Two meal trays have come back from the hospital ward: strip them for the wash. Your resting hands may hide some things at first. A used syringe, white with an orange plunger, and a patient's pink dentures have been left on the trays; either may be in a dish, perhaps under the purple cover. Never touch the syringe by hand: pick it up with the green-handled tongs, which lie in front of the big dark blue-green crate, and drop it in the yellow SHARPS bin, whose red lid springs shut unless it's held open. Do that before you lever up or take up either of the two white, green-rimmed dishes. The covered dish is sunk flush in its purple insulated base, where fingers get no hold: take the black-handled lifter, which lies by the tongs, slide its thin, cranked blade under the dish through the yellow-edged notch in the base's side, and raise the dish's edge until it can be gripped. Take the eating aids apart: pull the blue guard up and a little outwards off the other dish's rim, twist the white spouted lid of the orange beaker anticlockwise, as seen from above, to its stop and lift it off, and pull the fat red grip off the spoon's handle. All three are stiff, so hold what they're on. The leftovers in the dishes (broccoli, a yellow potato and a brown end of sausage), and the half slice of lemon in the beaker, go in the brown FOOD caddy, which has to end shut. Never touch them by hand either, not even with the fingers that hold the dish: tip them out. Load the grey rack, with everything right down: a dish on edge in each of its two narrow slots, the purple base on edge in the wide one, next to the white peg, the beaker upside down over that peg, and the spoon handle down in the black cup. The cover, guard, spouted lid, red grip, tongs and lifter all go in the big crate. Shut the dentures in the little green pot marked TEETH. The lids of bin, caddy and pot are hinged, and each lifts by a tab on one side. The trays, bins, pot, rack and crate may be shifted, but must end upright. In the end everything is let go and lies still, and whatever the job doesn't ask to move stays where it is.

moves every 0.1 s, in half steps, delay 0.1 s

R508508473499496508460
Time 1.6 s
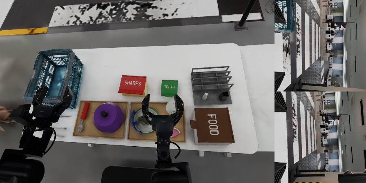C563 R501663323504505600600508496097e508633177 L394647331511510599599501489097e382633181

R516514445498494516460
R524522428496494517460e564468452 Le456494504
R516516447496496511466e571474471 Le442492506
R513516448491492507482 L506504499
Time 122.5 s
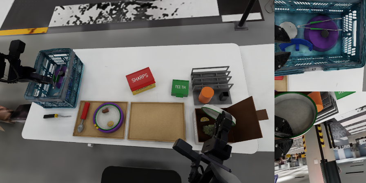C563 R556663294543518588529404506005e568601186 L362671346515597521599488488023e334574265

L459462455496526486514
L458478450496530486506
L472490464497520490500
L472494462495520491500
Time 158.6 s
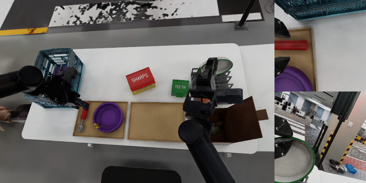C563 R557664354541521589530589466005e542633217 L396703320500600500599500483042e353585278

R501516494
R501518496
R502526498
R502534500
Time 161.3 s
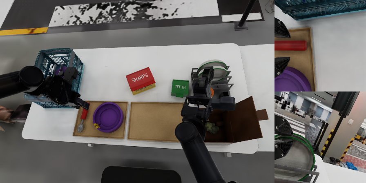C563 R557681353541521589530589465014e534637220 L396705321500600500599500483042e354586279

R500500500500500502508 L495542509
L495542509
L495542509
R492492471502498498500 L496526503498498502460
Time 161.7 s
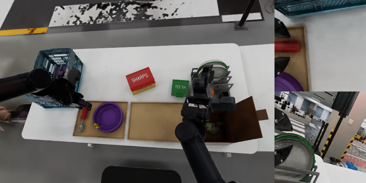C563 R557681353541521589529589466027e535636219 L396713323501600501599500483042e359590280

R484482444501496496500 L498510498498498502460
R482484432499496496500 L500500498500500500467
R497478436501488490523 L500500498500500498474
R513470439502482484523 L500500498500500498474
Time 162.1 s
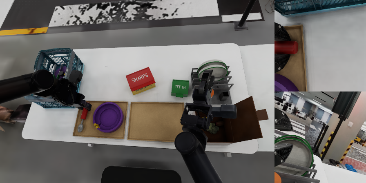C563 R555677344539518590533589468030e538635210 L395715324500600500599500484027e361592281

R525470448501486482517 L500500498500500500474
R521468450501486482506
R522466446501482478500
R526470454499484480500
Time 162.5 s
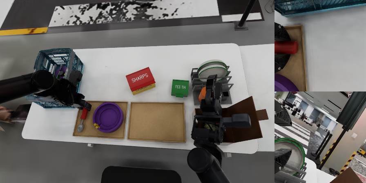C563 R559670333531512594548584474049e549628200 L395715324500600500599500484027e360591280

R516478459499488482500 L506470497
R511476462499490482500 L511440494
R512476460499490480500 L518422499
R510482472500492484500 L516442502
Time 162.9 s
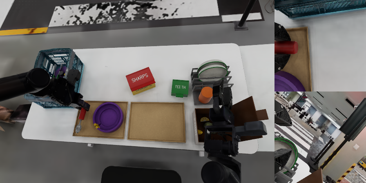C563 R562664325524509597561576478049e557619193 L395709322499600500599501484027e357588280

R509478464499492478500 L510472503
R509468452498490470500 L505492503
R512466444497490464500 L503496504
R508468442494490462500 L503496504
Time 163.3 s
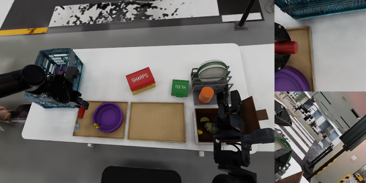C563 R564658317518505598576563483049e563610189 L397704322499600500599501484027e355585279

R506470445494492462500 L503496504
R504470445496492462500 L503496504
R506476447494494462500 L503496504
R508478446494494462500
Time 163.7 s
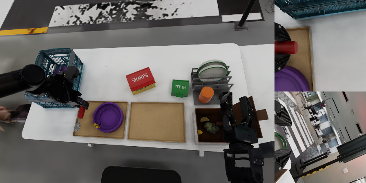C563 R565650305513503599592536487049e570597187 L397704322500600500599500484027e355585279

R513482448494492462500
R521490448492494461500
R527498450490494461500
R531504451491494463500
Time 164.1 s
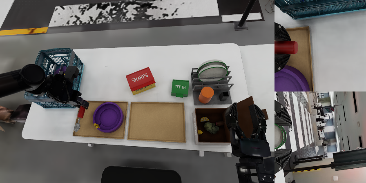C563 R567647297509503600599513490049e574588187 L397703322500600500599500484027e355585279

R546522455489496463500e499478482
R551532462489496467500e495492479
R546528471493498477500
R535522479493500483500
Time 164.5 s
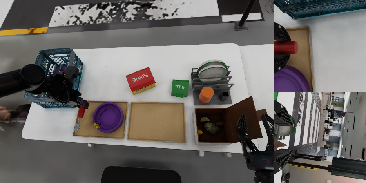C563 R575652288506508599599487495049e574583184 L397703322500600500599500484027e355585279

R530520483494500485500
R529520488494500489500
R525516488497500490500
R517514491497500492500
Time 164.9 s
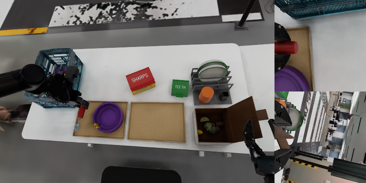C563 R579655286507511599598479496049e574583184 L397703322500600500599500484027e355585279

R515512492497500494500
R513510494497498494500
R511510494497498494500
R511510494499500494500
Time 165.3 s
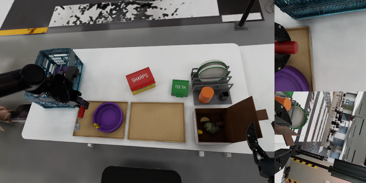C563 R582657284506512599597475497049e574584183 L397703322500600500599500484027e355585279

R509508495499500494500
R507506495
R504502499
hold
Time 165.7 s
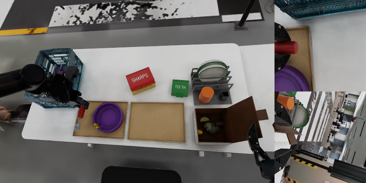C563 R583658283506513599596472498049e574585184 L397703322500600500599500484027e355585279

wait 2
R505502521
R506506544
R502504558
R501506559
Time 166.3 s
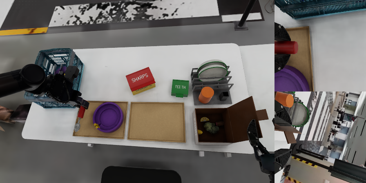C563 R584659289507513599596472497049e574586185 L397703322500600500599500484027e355585279

R469496537
R440488515500500498500
R430486502
R430490502499498496500
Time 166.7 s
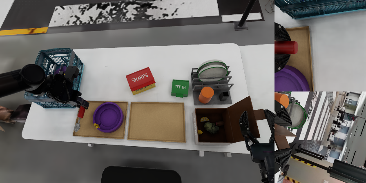C563 R578658295508513599596471496049e575586188 L397703322500600500599500484027e355585279

R426494503501498492500
R430494504501498492500
R434500502499500492500
R428504503499500490500
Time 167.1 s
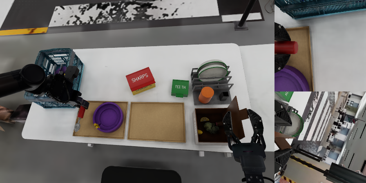C563 R565658295508512599593464497049e575585187 L397703322500600500599500484027e355585279

R432506502501498492500
R436516503501498492500e484536486
R438530503500500488500
R442530504501502490500
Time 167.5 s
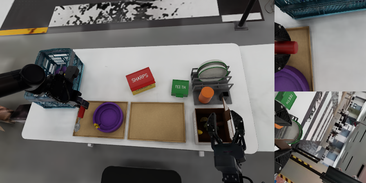C563 R552661295508512599590456498049e573590186 L397703322500600500599500484027e355585279

R450540505501502490500
R456552504500500488500
R466554503499500490500
R472558502499500492500
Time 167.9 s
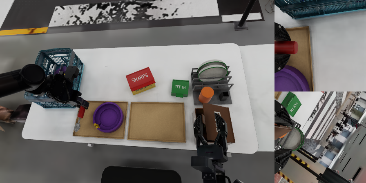C563 R542670295510511599586449498049e567601183 L397703322500600500599500484027e355585279

R472564502501500492500
R476564502499502492500
R482564503
R486568502500500498500
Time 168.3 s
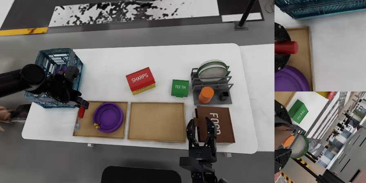C563 R537683296511511599582444497049e558613183 L397703322500600500599500484027e355585279

R490566501
R475504492
R455444482496500503500
R437440483492502515500e529458480
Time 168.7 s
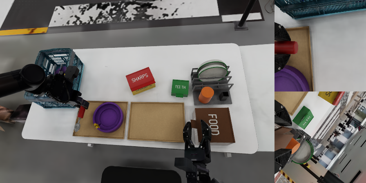C563 R533688295511512599582443497049e554617183 L397703322500600500599500484027e355585279

R436466489486504526500e516474487
R435488495482502531500
R439496499481504533500
R454498501479502533500
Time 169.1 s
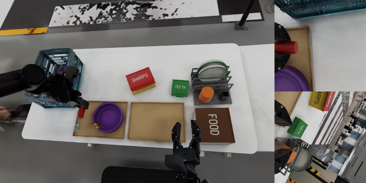C563 R521683293511527596592460500049e558611180 L397703322500600500599500484027e355585279

R462494502479500533500
R478490503478498530479
R484490502478496531479
R492486503480492531483
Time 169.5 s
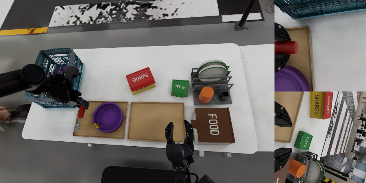C563 R515682293502544590599484505035e562607181 L397703322500600500599500484027e355585279

R498488502478492530493
R495488505478494528500
R485488508475494526500
R468490513473494522500e531476546
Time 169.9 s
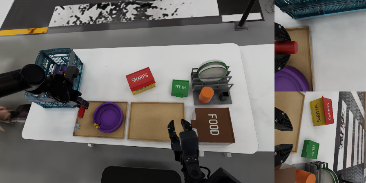C563 R514682293490557581599504510028e568600185 L397703322500600500599500484027e355585279

R457488521475494520500
R441490527474496516500
R432492530473496512500
R446488528483496509500
